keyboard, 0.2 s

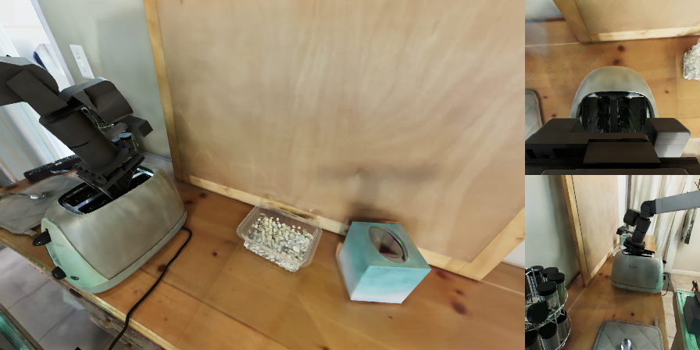R -312 318 344, 14 95 29, 89 1 -45, 36. Camera 466, 3 57 82, 100 -5 0

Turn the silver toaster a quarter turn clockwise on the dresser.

> s1 x36
